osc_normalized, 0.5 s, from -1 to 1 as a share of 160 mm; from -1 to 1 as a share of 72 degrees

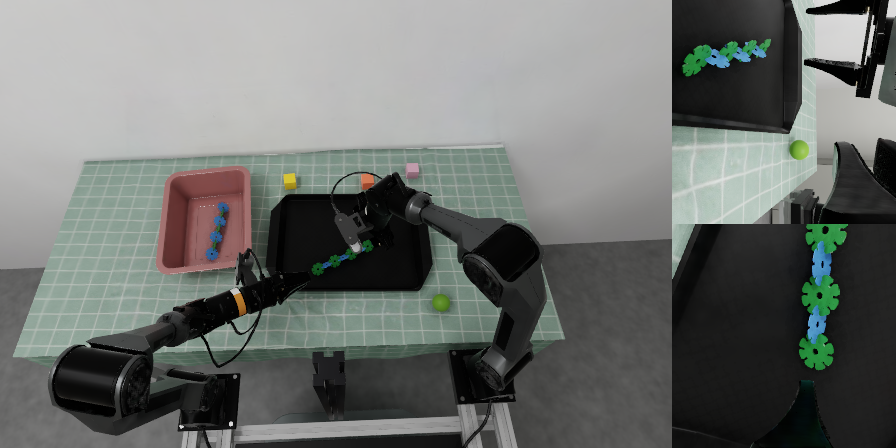R 337 -88 97, 18 6 -98, 90 39 19, 59. L 200 79 155, 39 -87 -30, 0 -33 94, 17. Camera -111 20 932, 49 -3 -87, -8 -100 -1

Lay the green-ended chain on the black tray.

[0.007, 0.006, 0.001, 0.000, 0.000, 0.000, -0.20, 0.000, 0.000, 0.000, 0.000, 0.000, 0.000, 0.65]
